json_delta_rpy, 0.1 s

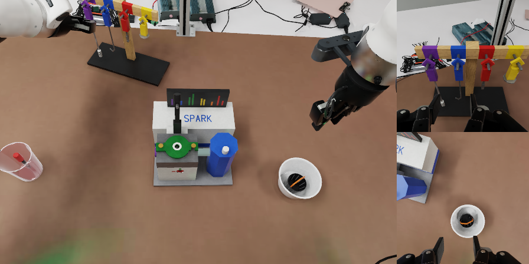R 345 -314 324, 0 0 -100, 37 -93 0, 46. L 673 292 284, 74 -25 -63, -32 -95 0, 46. Camera 12 5 848, 49 -5 -87, 1 -100 7

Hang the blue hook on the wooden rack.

{"done": true}
